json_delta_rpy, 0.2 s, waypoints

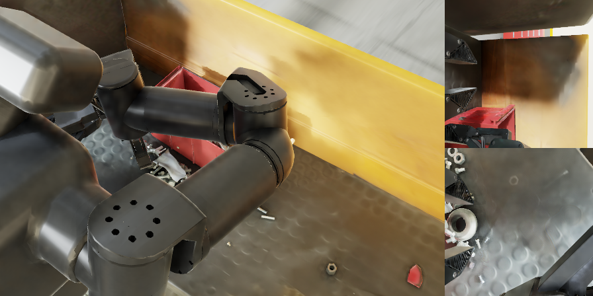R 304 107 35, 9 -5 -100, 53 85 0, 58. L 300 236 101, 99 3 -14, 3 -100 0, 34. Camera -128 -453 1012, 46 36 -81, 62 -79 0

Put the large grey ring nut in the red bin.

{"right": {"position": {"x": -1.6, "y": -0.3, "z": -15.3}, "rotation": {"roll": -0.2, "pitch": 0.0, "yaw": 0.3}}, "left": {"position": {"x": 0.0, "y": -0.2, "z": 0.1}, "rotation": {"roll": 0.1, "pitch": 0.0, "yaw": -0.1}}}
